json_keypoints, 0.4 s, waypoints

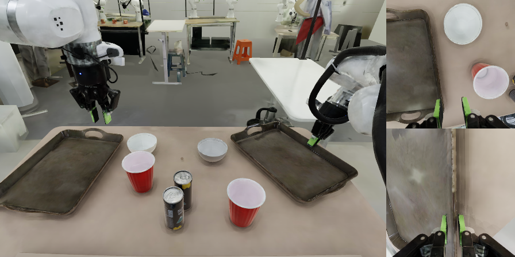R 628 -521 30, -26 48 -84, 39 -74 -54, 19. L 463 232 237, 0 0 -100, -18 -98 0, 30. Camera -90 -35 569, 83 0 -55, 0 -100 1
{"right": {"points": [658.6, -578.7, 130.3, 620.0, -506.6, 40.3, 635.3, -535.7, 18.9]}, "left": {"points": [462.6, 231.2, 357.0, 458.1, 206.9, 236.8, 467.0, 256.5, 237.1]}}

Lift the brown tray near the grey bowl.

{"right": {"points": [656.8, -576.5, 126.5, 622.7, -512.5, 30.3, 630.7, -527.4, 19.6]}, "left": {"points": [462.8, 231.1, 357.1, 458.2, 206.8, 237.0, 467.1, 256.4, 237.2]}}
